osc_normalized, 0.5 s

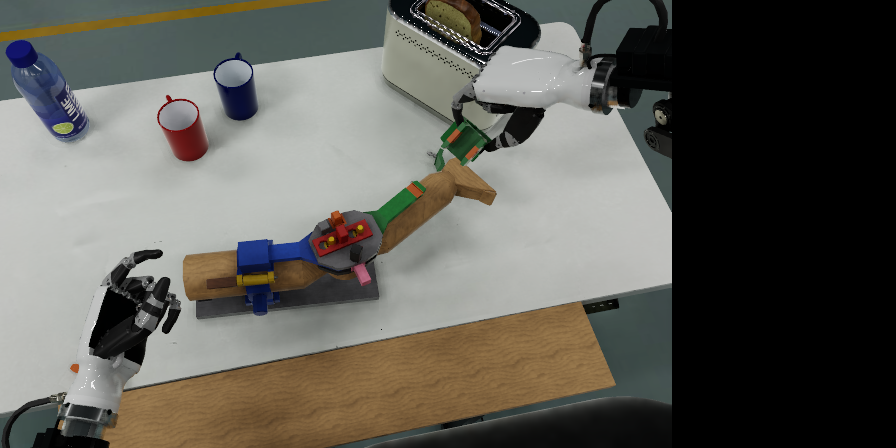R 497 -219 279, -24 54 -81, 77 61 18, 38, tips -59 121 177, -64 181 194, -64 126 142, -82 132 131, -102 138 120. L 369 177 298, 40 -67 62, 91 23 -33, 37, tips 19 121 183, 21 194 193, 28 136 142, 50 141 136, 71 145 129. Camera 98 30 867, 46 -8 -89, -17 -99 0

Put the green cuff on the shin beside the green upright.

[-0.142, 0.295, 0.179, 0.403, 0.224, 0.017, 1.00, 0.000, 0.000, 0.000, 0.000, 0.000, 0.000, 0.000, 0.000, 0.000, 0.000, 0.000, 0.000, 0.000, 0.000, 0.000, -0.123, -0.212, -0.156, -0.356, 0.254, -0.152, -0.09, 0.000, -0.007, 0.000, -0.002, 0.017, -0.002, 0.000, 0.000, 0.000, 0.000, 0.000, 0.000, 0.000, 0.000, 0.000]
